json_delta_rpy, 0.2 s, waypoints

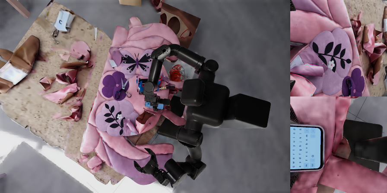R 231 41 100, -26 -3 -97, -12 99 0, 77. L 265 440 315, 74 -31 -59, -39 -92 -1, 103. Camera 275 256 1536, 6 -17 -98, -95 -31 0

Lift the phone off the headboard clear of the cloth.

{"right": {"position": {"x": 0.7, "y": -5.5, "z": -1.6}, "rotation": {"roll": -0.6, "pitch": -0.1, "yaw": -0.1}, "grip": 0.86}}
